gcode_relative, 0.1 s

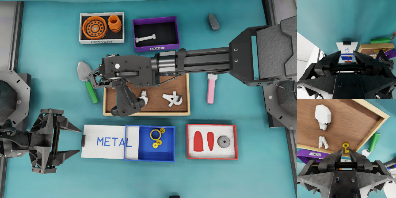R 81 88 40, 24 7 -97, -31 95 0, 23. L -123 202 86, -4 -50 -87, 100 -6 -1, 47. Camera -128 -3 673, 20 0 -98, -2 -100 0

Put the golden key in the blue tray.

T1 G91 G1 X0.4 Y0.7 Z-1.4 A0.0 B0.0 C0.0 S22.4
T2 G91 G1 X0.0 Y0.0 Z0.0 A0.0 B0.0 C0.0 S47.5
